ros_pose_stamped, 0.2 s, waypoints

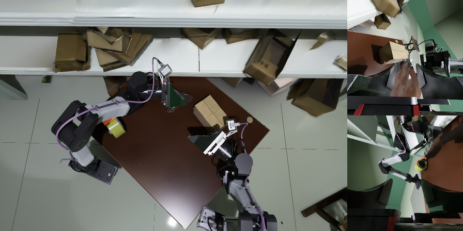R 254 -56 218, 31 95 8, 26 0 -97, 87. L 390 40 178, 42 -90 -9, -53 -33 78, 58. Camera 73 -57 1039, 27 12 -96, 39 -92 0
right_pose: {position: {x: 0.2544, y: -0.0560, z: 0.2185}, orientation: {x: -0.677, y: 0.023, z: -0.207, w: 0.706}}
right_gripper: {position: 0.0867}
left_pose: {position: {x: 0.3904, y: 0.0398, z: 0.1776}, orientation: {x: 0.734, y: -0.084, z: 0.354, w: 0.574}}
left_gripper: {position: 0.0584}

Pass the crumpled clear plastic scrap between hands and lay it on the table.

right_pose: {position: {x: 0.2548, y: -0.0559, z: 0.2186}, orientation: {x: -0.676, y: 0.021, z: -0.205, w: 0.708}}
right_gripper: {position: 0.0870}
left_pose: {position: {x: 0.3767, y: 0.0285, z: 0.2233}, orientation: {x: 0.675, y: 0.018, z: 0.392, w: 0.625}}
left_gripper: {position: 0.0515}
